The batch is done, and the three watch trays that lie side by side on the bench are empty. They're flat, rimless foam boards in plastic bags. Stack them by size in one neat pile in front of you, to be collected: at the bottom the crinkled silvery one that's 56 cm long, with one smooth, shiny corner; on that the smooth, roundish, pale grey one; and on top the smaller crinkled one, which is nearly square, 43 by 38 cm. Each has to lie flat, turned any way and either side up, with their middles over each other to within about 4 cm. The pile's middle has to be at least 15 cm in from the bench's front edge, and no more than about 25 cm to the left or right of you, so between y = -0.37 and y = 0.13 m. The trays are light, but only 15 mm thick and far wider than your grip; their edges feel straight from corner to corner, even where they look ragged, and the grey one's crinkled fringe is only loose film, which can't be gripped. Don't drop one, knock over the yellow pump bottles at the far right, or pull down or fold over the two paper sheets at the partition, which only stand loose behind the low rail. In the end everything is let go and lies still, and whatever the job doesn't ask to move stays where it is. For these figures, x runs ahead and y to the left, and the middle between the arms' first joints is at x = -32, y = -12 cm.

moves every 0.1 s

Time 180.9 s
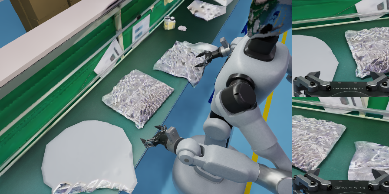C550 R582736517422559518523500597102e707694442 L498732378444555562574499568102e625686299

R495504501500500500483 L497503504500500500486
R490507501500500500483 L493506508500501500485
R479514502500501500470 L487513516499502500474e471507486
R472519503500501500479e494513528 L482518520499502499482e460509483
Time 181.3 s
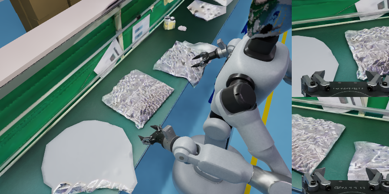C550 R577739519422559520525499597077e705698446 L494736383445556562575500566080e618689296

R475515500499500500486e498507528 L487515518500502499489
R477517499499500499479 L486515517500502499482
R472519501499501500482 L483519521499503499485e461511492
R468521502499501500487 L479520523499503500489e454510491
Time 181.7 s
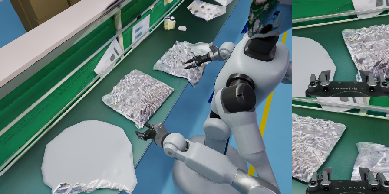C550 R566746519422560521526500597053e701704455 L488742391448556564577500564060e603694292

R478515502e490510522 L487515515
R478514501500500500482e491508524 L487515516500501499484
R474519502500500499482 L483517521499502499485e461508498
R468522502500500499487 L479520523499503499489e453506497
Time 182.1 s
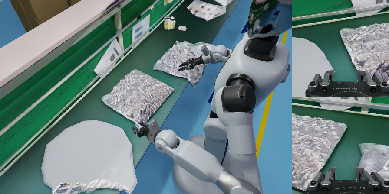C550 R558752520423560521527500596037e696709462 L482747398449557565578499562047e591697292

R478515502 L486515515
R478515501499501500482 L486516515499501499484
R474519503499502500482e481512518 L483518520499502499485e464506504
R468522502499501500487e478513522 L479519523499503500489e458504505
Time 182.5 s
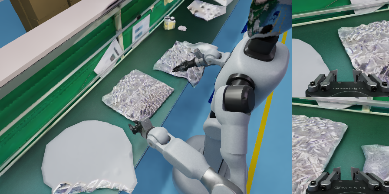C550 R546760522423560522528500596019e687716467 L475754407452558566581500559031e575701293

R478516501 L486515514
R478515501500500499483 L487516515500501499485
R474519503500501499483 L482518520499502499485
R469522502500501500490e473513513 L478519523499503500489e463506514
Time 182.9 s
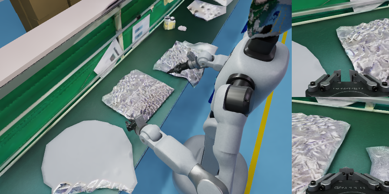C550 R536766523424561523529500596000e678720472 L468761415455559567583500556016e564704298

R478516502e483506514 L486515515e471499507
R481514501 L485516513499501499485
R480514503500501499500 L483519520499502499486
R478515502 L479519522499502499493
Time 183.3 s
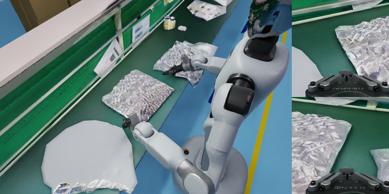C550 R528772524425561524530499595000e671723476 L461767422457560568584500554000e554706304

R484512500e486504510 L486516515e479503514
R490508500e493500512 L488513512499501500500e481500510
R494506501 L490512511
R494504500 L490510511500501500500
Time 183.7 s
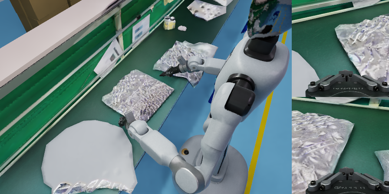C550 R524775524425561524530499595000e667724479 L457772428458560568585500553000e547708309

R495504501 L493509510500502499500
R496503500e498498510 L493507507
R497503499e500496512 L493505506
R498502500 L496505506e490496503
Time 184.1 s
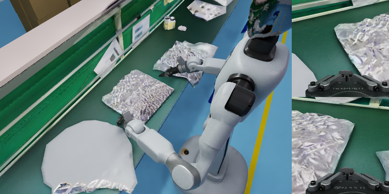C550 R523776524425561524530500595000e667723482 L454774431459561568586499551000e544709312

L497504505e489495501
L496504503
Re503495511 L497504504
Re503494514 L497503504500501500500
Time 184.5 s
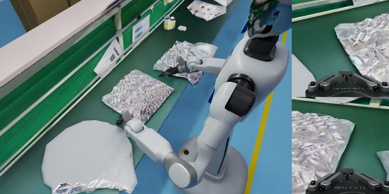C550 R522776524425561524531500595000e667723483 L453775432459561568586500551000e542708313

L498502503
L498501501
Le496497499
Le496497499
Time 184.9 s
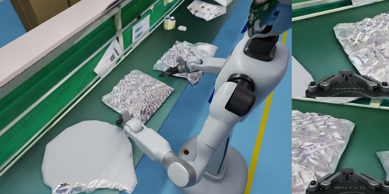C550 R522776524425561524530499595000e667722485 L453776433460561569586499550000e540708314

hold
hold
hold
hold
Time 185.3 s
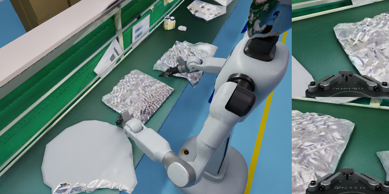C550 R522776524425561524530500595000e667722485 L453776433460561569586500550000e540707314

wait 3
R500502500 L500502500
R500504499 L501504501
R500509498 L502508502
R499512498 L502512503
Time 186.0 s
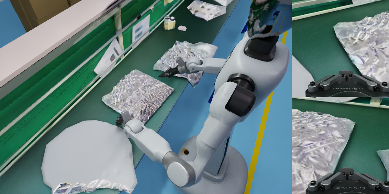C550 R522778524425561524530499595000e667722485 L453778433460561569586500550000e540708314

R497513495e497498507 L504513504
R495511493e496498508 L506512505
R494507491 L508507508e498501503
R493504490 L509504510e498501503
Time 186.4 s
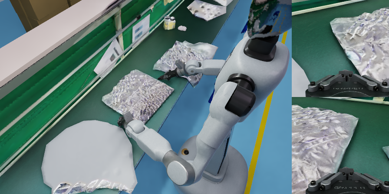C550 R521782522425561524530499595000e666722487 L454782435460561568586500551000e540709316

R493501491 L510501507500499500500
R495501493500498500500e497497510 L512499505
R497500495499495500500e500491520 L522500500500496499500
R498500496499492500500 L529500496500494499500
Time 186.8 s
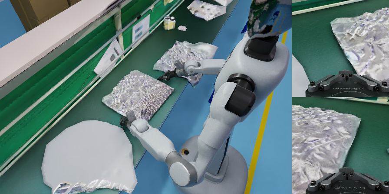C550 R519782521424562522527499596000e665720491 L458782433454561565583502556000e544710314

R499500498500490500500 L538500494501493498500
R499500497500489500500 L542500492502493498500
R499500497499492500500 L533499497502496498500e518499488
R499500495499492500500 L533498498502495499500e518499490
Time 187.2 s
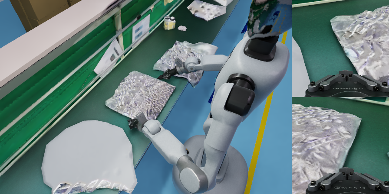C550 R519782522422562513515499599000e666716499 L468782428448561559576502565000e554710308

R498500492499490501500e499487521 L536498494501493499500
R498500495499493500500e499488519 L534499499502495498500
R498500494499492500500 L532497500502495498500
R497500490499489500500 L536498495501492499500
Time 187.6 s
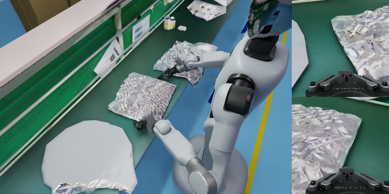C550 R519782522421562504505499600000e665712505 L478783423441562552568502573000e563711305

R499500493499492500500 L532497500502495499500
R498500493499492500500 L532497500503495499500
R497500488498489500500 L535498495502493499500
R498500492499493500500 L530498501502496498500
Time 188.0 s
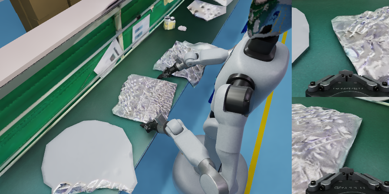C550 R519782522422562496494499600000e663709510 L489783419436561547560502580000e574711304

R499500494499495501500 L523497503502497499500
R499500492499494501500 L520498498501496499500
R500499499499495500500 L518498497502498499500
R500498503 L509497496
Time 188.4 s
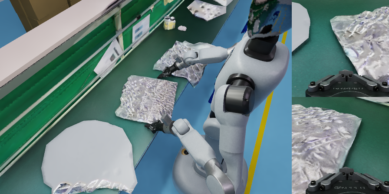C550 R519782522422562491488499599000e662707512 L496782418435561545557500582000e579710303

R502491506499499500514 L502490493501500500514
R503484509500500500506 L498485490500500500505
R510477512498502502506 L500479491502500499506
R517475510495503503500 L504477493505499497500
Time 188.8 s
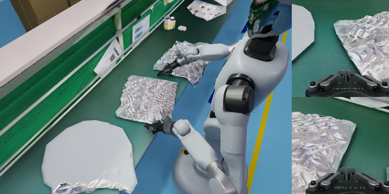C550 R521775526420560490490502599005e666704513 L496777414436561546556497583004e579706298

R528484510492505504505 L509480497508499496507
R533490509490506505505 L511485498511499495507
R531498507492505503500 L510492498509499496505
R530499508492506504506 L510495497508499496507
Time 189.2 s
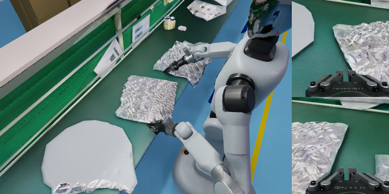C550 R531771529417554490496513599009e675699512 L499772413438559552554485582011e582701294

R532496508490507506505 L513496498511498494506
R536501509491506504500 L513498496511498494500
R536502511491506504506 L513499497511499494507
R536500511490507505506e522495483 L514499496511499494506e518490495
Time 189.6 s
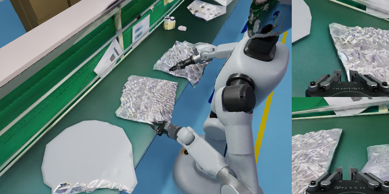C550 R543769533411545490503526596014e685695509 L505770413442555561551466579018e587696290

R536502511490507504500e521497482 L513500495510498495500e518491496
R536501510490507504506 L513500496511497494507
R537500511490507505505 L513500496511498494506
R535502510490507504500 L512500495510498494500
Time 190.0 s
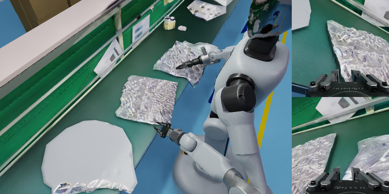C550 R559768537407536493510542590022e693692502 L511769412445548568545448573026e593692289

R535502511490508504506 L513500495511498494507
R536500511490508505505 L513499496512498494506
R536502510490507505500 L513502495510498494500
R536502510490507505506 L512501496510498494507
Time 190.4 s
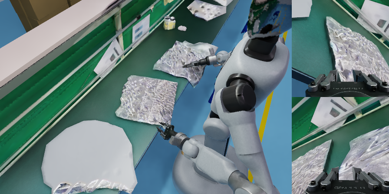C550 R572767541404528498514556582027e698691497 L517768412447541575538433563033e597690288

R536500511490507505506 L513500496511498494506
R535501511490507504500 L513500495511498494500
R535501511490507504506e508503482 L513501495511498494507
R537500510489507505505e507504481 L513500496511498494506e515500505
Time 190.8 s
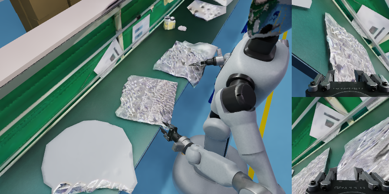C550 R585766545402520503516569571034e701691491 L522767411449532580530420551040e601689288

R536500511490508505500 L513501496510498494500e515501505
R536501511490508504506 L514501496510499494507
R536500510489507505505 L514501496511499494506
R535501510490507505500 L514502496511498493500
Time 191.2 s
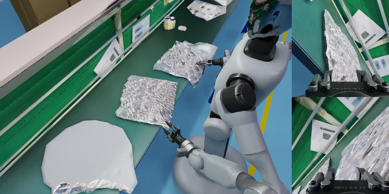C550 R598765550401514510517580558040e703692486 L527766410449522583523410538047e605689290

R536501511490507504506 L515504496511498493500
R537500510490508505505 L516505496511499493500
R535500510491507505500 L515507497510499494500
R535501509490507505506 L514512497511498494500
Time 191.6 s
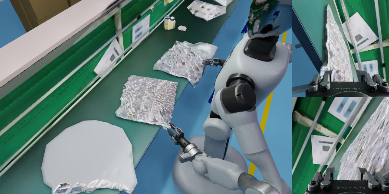C550 R612764554402508518515588545045e704692483 L533767409449513585514404523048e608692293

R537500512489508505505 L515517497512498493500
R536501510490507504500 L515521496510499493500
R536505509489508505500 L514524496509499494500
R536508510487509506500e496511490 L514528497510498494500e506524523
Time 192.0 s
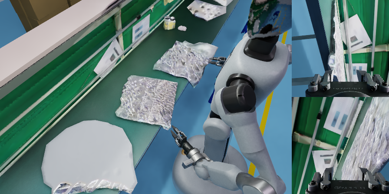C550 R625764558404504528512595528049e704693481 L538774408448503585505400507048e609699299

R526509507491507504500 L511524498507499495500e505518519
R518514507492507505500 L508518497504499497500
R514519506490507506500 L505510498503499498500
R513522503490507505500 L505509500502500498500
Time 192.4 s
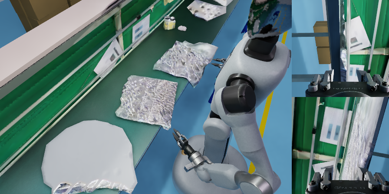C550 R633770561407501536507599514049e701699479 L541780407447500585501400501048e610704304

R509518501492505504500 L503504500
R505516501494504503500
R503514501495503502500
R503511500496503502500
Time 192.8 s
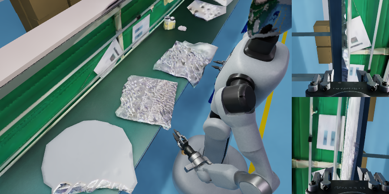C550 R635776562409501541504600506049e697704479 L541781407447500585501400500048e610704304

R502509499497503502500
R502508499497502502500e495503506
R501507499498501502500e496501508
R501508499498500501500
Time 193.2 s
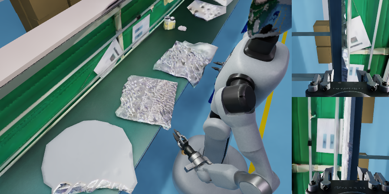C550 R636779562410500543501600502049e695705480 L541781407447500585501400500048e610704304

R501507500498501501500
R502506500498502501500
R501504498
R500502498
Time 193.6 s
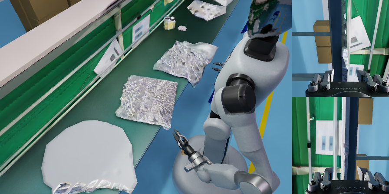C550 R636780562411500545500600501049e694706480 L541781407447500585501400500048e610704304

hold
hold
R496500501 L498500504
R492500503 L495500508
R483499507500500500495 L490500517500500500495
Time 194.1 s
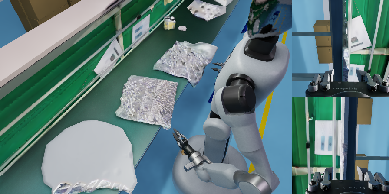C550 R635781563411501545501600500049e693707480 L541781408447500585500400500048e610705305

R477498511500500501494 L486499524501500500495
R474496512500500501494 L484497527501500500495
R474498513 L484498526
R480497509e495501509 L488498519
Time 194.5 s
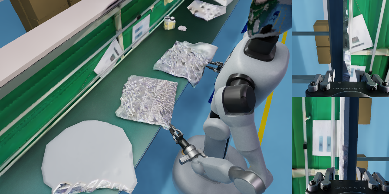C550 R625781568411501545501600500043e691708482 L534781419447500585500400500043e608710309

R486497506e496500509 L492498514
R493500500500498500460 L497500506500500500460
R497499500500499501460 L499500502500500500460
R500500500500500500469 L499500500500500500469
